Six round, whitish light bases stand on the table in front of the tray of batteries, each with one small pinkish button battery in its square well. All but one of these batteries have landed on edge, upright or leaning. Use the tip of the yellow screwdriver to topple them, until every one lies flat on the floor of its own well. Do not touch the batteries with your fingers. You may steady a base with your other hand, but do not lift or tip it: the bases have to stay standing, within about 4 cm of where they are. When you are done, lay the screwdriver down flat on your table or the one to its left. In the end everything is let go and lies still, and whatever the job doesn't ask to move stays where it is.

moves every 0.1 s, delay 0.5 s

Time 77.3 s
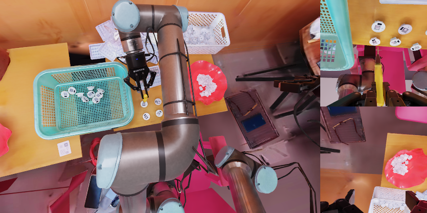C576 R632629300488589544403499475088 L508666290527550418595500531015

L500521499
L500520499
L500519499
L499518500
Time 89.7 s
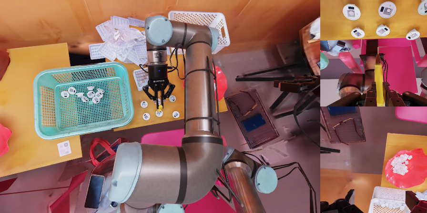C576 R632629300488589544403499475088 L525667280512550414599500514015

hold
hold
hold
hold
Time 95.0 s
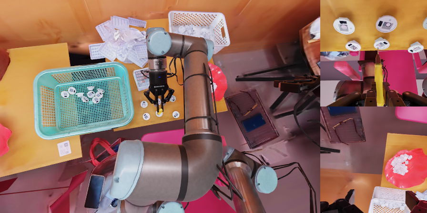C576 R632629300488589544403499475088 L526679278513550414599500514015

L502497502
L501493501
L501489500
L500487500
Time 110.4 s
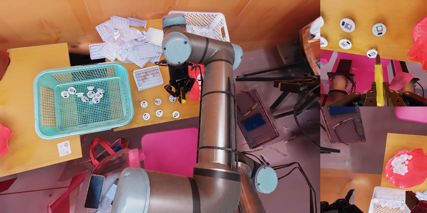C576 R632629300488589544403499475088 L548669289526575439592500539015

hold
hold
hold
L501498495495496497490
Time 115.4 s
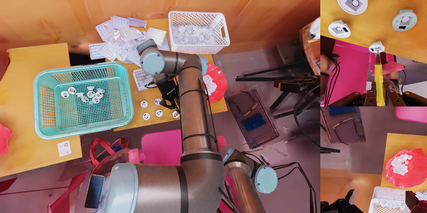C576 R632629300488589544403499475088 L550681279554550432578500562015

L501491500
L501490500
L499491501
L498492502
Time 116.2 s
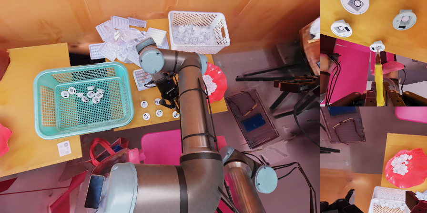C576 R632629300488589544403499475088 L549680279554550432578500562015

L495503503
L497504502
L499503501
L501501500
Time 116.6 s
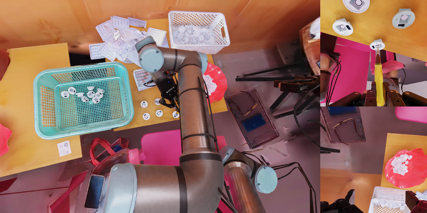C576 R632629300488589544403499475088 L548678280554550432578500562015

L502500499
L504499498
L505499497
L506498497
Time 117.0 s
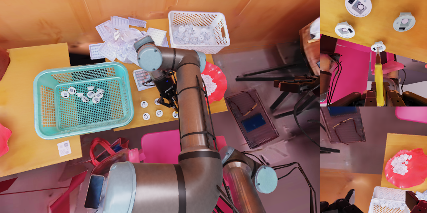C576 R632629300488589544403499475088 L547679280554550432578500562015

L507499496
L507499496
L507501496
L507502496
L506502497
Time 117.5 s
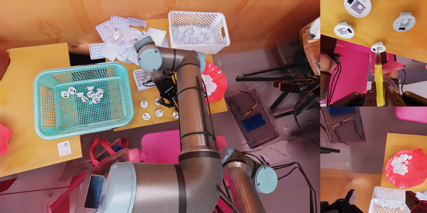C576 R632629300488589544403499475088 L548679280554550432578500562015

L505502498
L503498499
L501494500
L501490500
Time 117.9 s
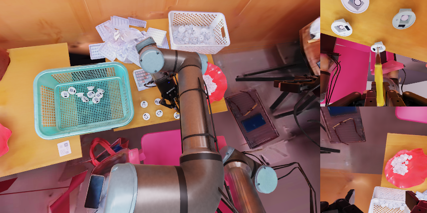C576 R632629300488589544403499475088 L549679279554550432578500562015

L500487500
L499482509507502505490
L497480518513504509490
L495477528518506513490
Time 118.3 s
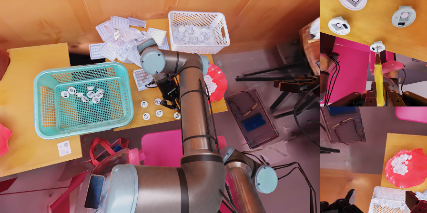C576 R632629300488589544403499475088 L550679279554550432578500562015

L493475535522507515490
L493477534524508516490
L494479532525508517490
L496485523519506513490
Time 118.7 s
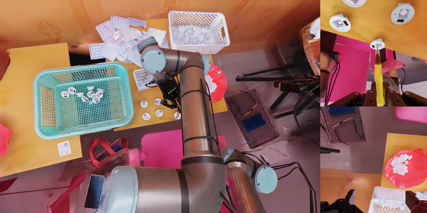C576 R632629300488589544403499475088 L550677279553551432579500562015

L498489515513504509490
L499493509508502505490
L500496504504501503490
L500497502
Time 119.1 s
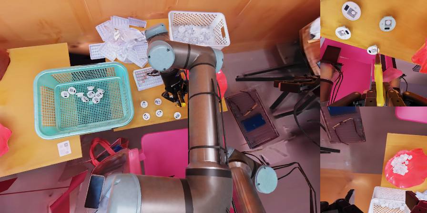C576 R632629300488589544403499475088 L549672286542567439582500557015

L500498501
hold
hold
hold
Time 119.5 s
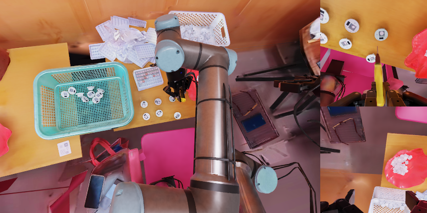C576 R632629300488589544403499475088 L548670290534578447584500553015

hold
hold
hold
L502498496496499497490
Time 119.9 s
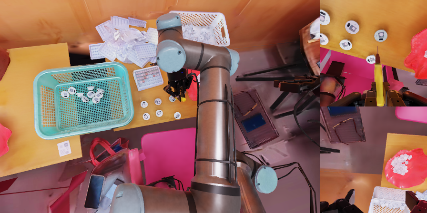C576 R632629300488589544403499475088 L548669291532579448585500553015

L503497492492498494490
L504497488489497492490
L505498486486496490490
L505499485485495489490
L506499484484495489490
L508493478484495489490
L510487473484495489490
L510484472484495489490
L509484472484495489490
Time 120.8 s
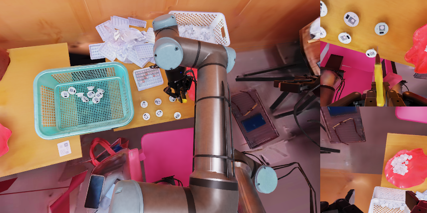C576 R632629300488589544403499475088 L549668288538572443583500555015

L507488480488496492490
L504493487491497494490
L502497493495498497490
L501499496497499498490
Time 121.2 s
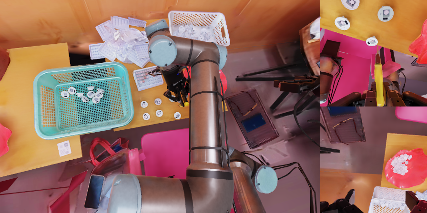C576 R632629300488589544403499475088 L551666283547561436581499558015

L500500498
hold
hold
hold
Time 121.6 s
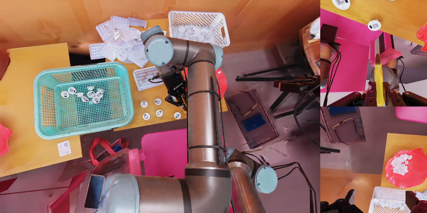C576 R632629300488589544403499475088 L553663278553551432579500561015

hold
hold
hold
hold
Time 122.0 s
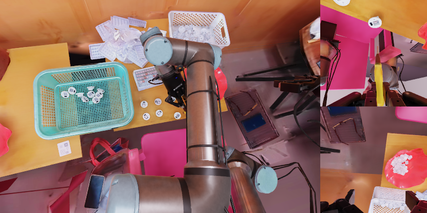C576 R632629300488589544403499475088 L553662277554548431579500562015

L500506500
L500511500
L500516500
L500519499
L500521500
L501521500
L501522500
L501522500
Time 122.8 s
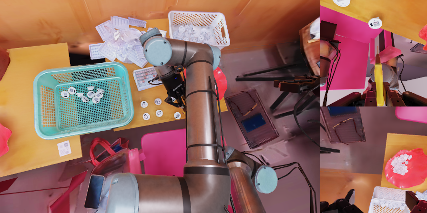C576 R632629300488589544403499475088 L553664277554548431579500562015

L500522500
L500522500
L500521500
L500520500
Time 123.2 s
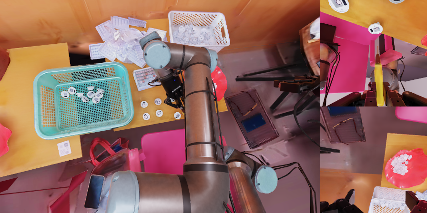C576 R632629300488589544403499475088 L553668277554548431579500562015

L500519500
L500518500
L500514500
L500512500
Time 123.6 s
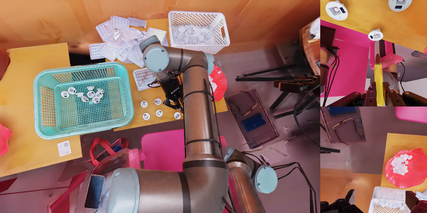C576 R632629300488589544403499475088 L553674277554548431579500562015

L499508501
L498505501
L497503502
L496502502
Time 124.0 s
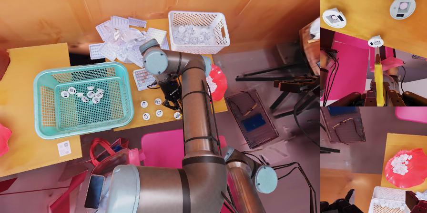C576 R632629300488589544403499475088 L553678277554548431579500562015

L496501503
L495500504
L495500504
L495499504
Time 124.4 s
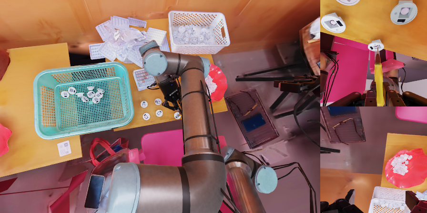C576 R632629300488589544403499475088 L552681277554548431579500562015

L495499503
L495499503
L495499503
L495499503
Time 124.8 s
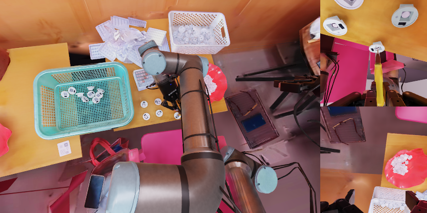C576 R632629300488589544403499475088 L551681278554548431579500562015

L497498502
L499497501
L500495500
L501493500
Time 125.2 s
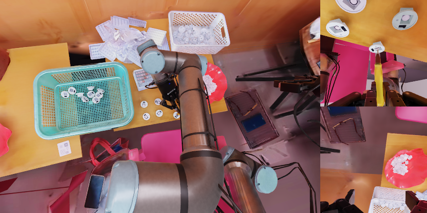C576 R632629300488589544403499475088 L550681279554548431579500562015

L501491500
L501490500
L500491501
L498492502
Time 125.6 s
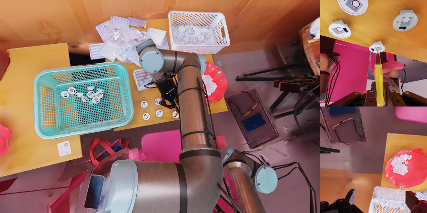C576 R632629300488589544403499475088 L549681279554548431579500562015

L496495503
L494497504
L494499504
L494501504
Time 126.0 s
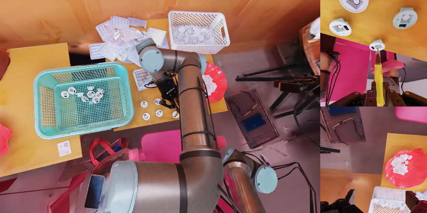C576 R632629300488589544403499475088 L549680279554548431579500562015

L496503503
L497503502
L499503501
L501501500
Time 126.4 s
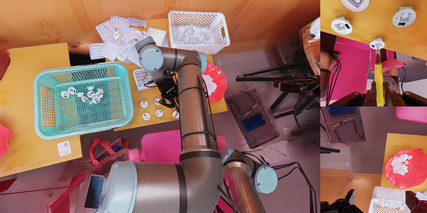C576 R632629300488589544403499475088 L549678279554548431579500562015

L502500499
L504499498
L505499497
L507498497
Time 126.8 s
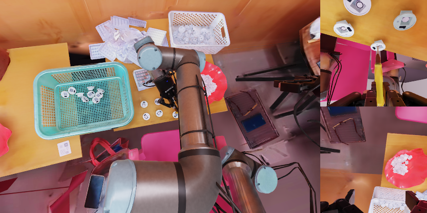C576 R632629300488589544403499475088 L548679280554548431579500562015

L507498496
L508498496
L507498496
L507499497
L505501497
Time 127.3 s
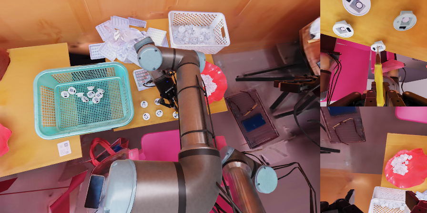C576 R632629300488589544403499475088 L548679280554548431579500562015

L504502498
L503502499
L502501499
L502496500
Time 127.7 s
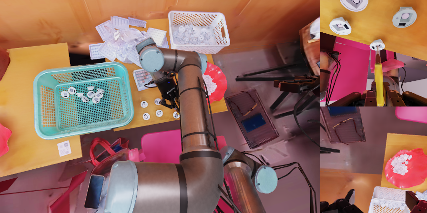C576 R632629300488589544403499475088 L550679279554548431579500562015

L501492500
L501489500
L501486500
L499483510506502504490
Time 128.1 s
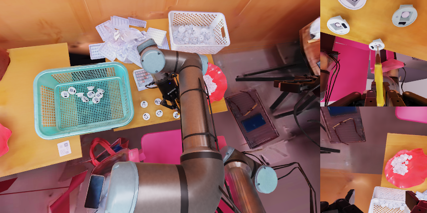C576 R632629300488589544403499475088 L550680278554548431579500562015

L497480519512504508490
L494477528517506512490
L493475535521507515490
L493477534523508516490
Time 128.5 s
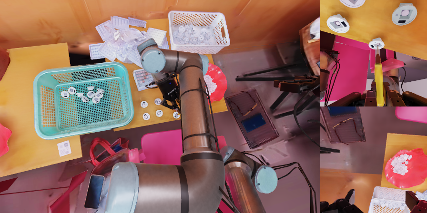C576 R632629300488589544403499475088 L551679278554548431579500562015

L493480531525508517490
L495485522519506513490
L497490515513504509490
L498493509508502505490
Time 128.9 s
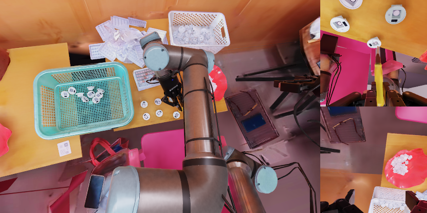C576 R632629300488589544403499475088 L550675282550556433580500560015

L499496505504501502490
L500497503
L500498501
L500498501
